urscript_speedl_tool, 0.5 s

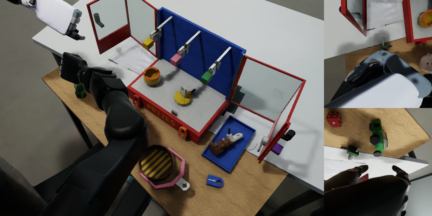R -287 723 611, 1 81 59, -99 -9 13, 51, tips -22 99 166, -25 168 181, -27 98 112, -47 103 114, -63 103 107. L -257 588 649, 20 97 16, 68 -2 -73, 31, tips 48 108 158, 49 163 163, 42 111 102, 62 113 95, 78 117 89. Camera 821, 0 84 54, 100 0 0

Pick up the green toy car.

speedl(in_tool([0.050, 0.018, 0.043, -0.01, 0.00, -0.05]), a=5) # right
rq_move(53) # right
set_thumb([0.000, -0.002, 0.000]) # right
set_index([0.000, 0.000, 0.000]) # right
set_middle([0.000, 0.000, 0.000]) # right
set_ring([0.000, 0.000, 0.000]) # right
set_little([0.000, 0.000, 0.000]) # right
speedl(in_tool([0.000, 0.000, 0.000, 0.00, 0.00, 0.00]), a=5) # left
rq_move(157) # left
set_thumb([0.000, 0.000, 0.000]) # left
set_index([0.000, 0.000, 0.000]) # left
set_middle([0.000, 0.000, 0.000]) # left
set_ring([0.000, 0.000, 0.000]) # left
set_little([0.000, 0.000, 0.000]) # left
